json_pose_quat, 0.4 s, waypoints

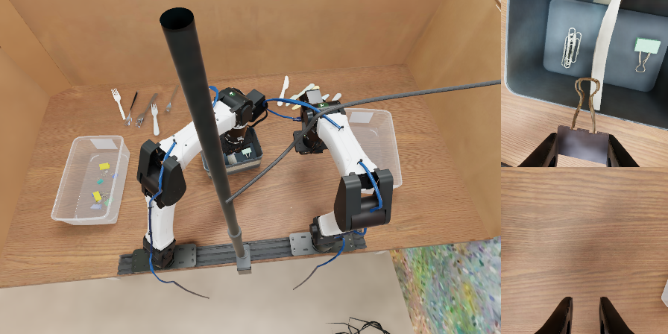R 268 -232 164, 16 0 -99, 0 -100 0, 19. L 287 7 178, 11 14 -98, 35 -93 -10, 32. Camera -188 -23 965, 46 -2 -89, -9 -100 -2
{"right": {"position": [0.268, -0.232, 0.164], "rotation": [0.002, 0.997, 0.002, 0.078], "gripper": 0.019}, "left": {"position": [0.287, 0.007, 0.178], "rotation": [0.062, -0.980, -0.177, -0.068], "gripper": 0.032}}

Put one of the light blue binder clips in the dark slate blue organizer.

{"right": {"rotation": [0.001, 0.997, 0.004, 0.077]}, "left": {"position": [0.334, -0.028, 0.138], "rotation": [0.069, -0.991, -0.090, -0.063], "gripper": 0.028}}
